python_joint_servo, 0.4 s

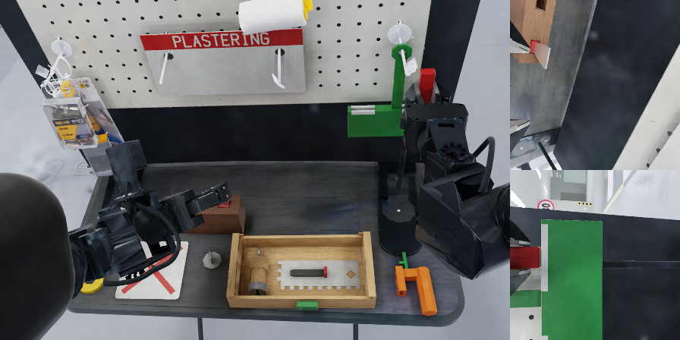R joints -99 -48 156 -94 72 49 31, 622 -346 315, 97 -1 -23, 1 100 -2, 21. L joints -24 27 -53 -98 80 12 39, 524 1 192, 75 -38 -54, -9 -87 49, 67. Camera 9 -202 883, 63 14 -76, 8 -99 -12
right.servo_j([-1.733, -0.830, 2.718, -1.648, 1.262, 0.850, 0.533])
right.gripper.move(0.021)
left.servo_j([-0.425, 0.479, -0.918, -1.707, 1.403, 0.204, 0.688])
left.gripper.move(0.067)

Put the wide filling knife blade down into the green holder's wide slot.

right.gripper.move(0.006)
left.servo_j([-0.487, 0.397, -1.006, -1.629, 1.224, 0.272, 0.878])
left.gripper.move(0.060)
